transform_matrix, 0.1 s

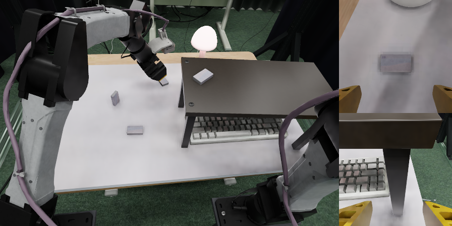R 132 -451 123, 91 -9 -41, -9 -100 1, 50. L 477 -29 75, 21 -45 -87, -91 -43 0, 71. Camera -86 13 558, 60 -12 -79, -11 -99 6
right matrix: 0.408 -0.091 0.908 0.132 -0.031 -0.996 -0.086 -0.451 0.912 0.007 -0.409 0.123; gripper: 0.050
left matrix: 0.372 -0.905 0.207 0.477 -0.788 -0.425 -0.446 -0.029 0.491 0.003 -0.871 0.075; gripper: 0.071

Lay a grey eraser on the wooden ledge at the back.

right matrix: 0.411 -0.095 0.907 0.132 -0.036 -0.995 -0.088 -0.452 0.911 0.004 -0.412 0.123
left matrix: 0.372 -0.904 0.209 0.478 -0.785 -0.427 -0.449 -0.033 0.495 0.003 -0.869 0.069; gripper: 0.072
